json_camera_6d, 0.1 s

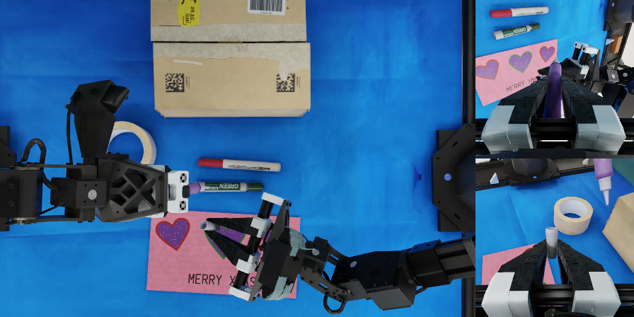R -38 102 696, -91 -31 28, 33 -94 3, 10. L -77 40 607, 61 3 79, 79 0 -61, 10. Camera 851, 2 -3 -100
{"right": {"position": [-0.038, 0.102, 0.696], "rotation": [-0.253, -0.120, -0.960, 0.335, -0.942, 0.029], "gripper": 0.010}, "left": {"position": [-0.077, 0.040, 0.607], "rotation": [0.016, -1.000, 0.026, 0.793, -0.003, -0.609], "gripper": 0.010}}

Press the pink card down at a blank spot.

{"right": {"position": [-0.038, 0.076, 0.677], "rotation": [-0.198, -0.091, -0.976, 0.216, -0.975, 0.047], "gripper": 0.000}, "left": {"position": [-0.075, 0.036, 0.605], "rotation": [0.006, -1.000, 0.024, 0.786, -0.010, -0.618], "gripper": 0.002}}
